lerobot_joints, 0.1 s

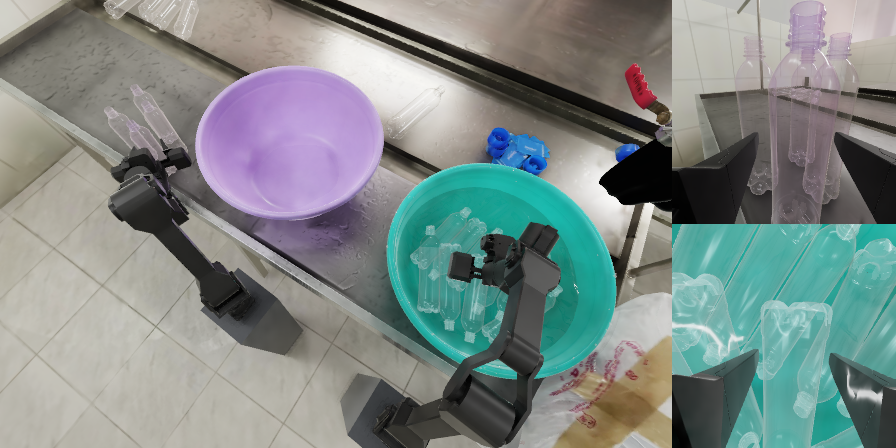R joints -1 106 79 -49 -6 -23, 396 -221 84, 25 10 -96, 38 -93 0, 62. L joints 76 120 39 80 18 -1, 173 684 116, 54 84 0, 84 -54 1, 69. Camera 21 -53 840, 34 23 -91, 59 -81 1
{"right_j1.pos": -1.0, "right_j2.pos": 105.7, "right_j3.pos": 79.3, "right_j4.pos": -49.2, "right_j5.pos": -5.8, "right_j6.pos": -22.8, "right_grip.pos": 72, "left_j1.pos": 75.7, "left_j2.pos": 119.5, "left_j3.pos": 39.3, "left_j4.pos": 80.4, "left_j5.pos": 18.0, "left_j6.pos": -0.5, "left_grip.pos": 80}

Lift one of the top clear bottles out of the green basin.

{"right_j1.pos": -1.0, "right_j2.pos": 106.1, "right_j3.pos": 79.0, "right_j4.pos": -48.5, "right_j5.pos": -5.7, "right_j6.pos": -22.8, "right_grip.pos": 72, "left_j1.pos": 75.7, "left_j2.pos": 119.5, "left_j3.pos": 39.3, "left_j4.pos": 80.4, "left_j5.pos": 18.0, "left_j6.pos": -0.5, "left_grip.pos": 80}
